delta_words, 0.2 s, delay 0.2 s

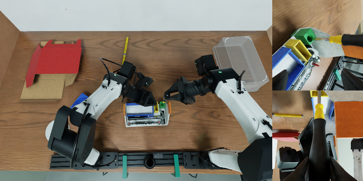R 123 631 227, -79 61 -4, 4 -1 -100, 25. L 50 699 221, 73 66 -17, 55 -72 -42, 70. Camera 820, -2 93 37, 100 2 0

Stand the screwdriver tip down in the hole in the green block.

R down 1 near 2 tipaway 0 close 25 L right 0 tipaway 0 open 1
